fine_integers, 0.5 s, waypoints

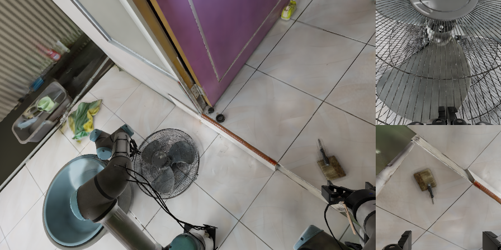R 263 -228 590, 49 1 -87, -1 100 1, 88. L 464 768 111, -8 -38 -92, -97 25 -1, 6. Camera 152 -11 1350, 35 32 -88, 10 -95 -31
26254,-22827,58992,-146,26316,135,8759,46434,76833,11091,17172,-22303,3617,623

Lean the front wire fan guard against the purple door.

26254,-22826,58995,-146,26315,136,8760,46429,76707,10891,17152,-22316,3614,0
